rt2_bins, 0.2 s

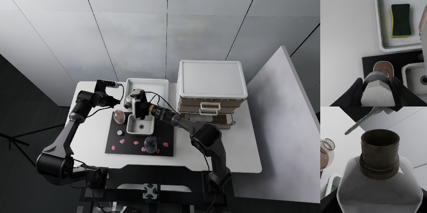R 369 134 206, 48 82 -31, 59 -4 81, 67. L 348 251 252, 46 -3 -89, -10 -99 -2, 32. Camera -86 -45 1047, 46 3 -89, 4 -100 -1

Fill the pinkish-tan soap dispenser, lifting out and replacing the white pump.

0 121 105 133 133 141 121 109 126 123 124 127 131 121 200
